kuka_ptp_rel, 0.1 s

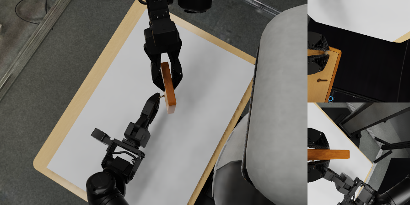R joints -24 -45 39 -113 0 7 94, 261 -89 308, -46 50 -73, 76 65 -4, 21. L joints -12 14 -24 -60 77 67 -31, 286 -76 171, 7 -99 -13, 25 -11 96, 6. Camera 203 89 1025, 10 -16 -98, -86 -50 0

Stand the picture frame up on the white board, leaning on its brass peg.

R: PTP_REL {A1 -0.05, A2 0.00, A3 -0.11, A4 -0.06, A5 -0.03, A6 -0.05, A7 -0.05}
R: GRIP(0.2)
L: PTP_REL {A1 0.19, A2 -0.04, A3 0.15, A4 -0.10, A5 -0.06, A6 0.17, A7 0.29}
L: GRIP(34.9)
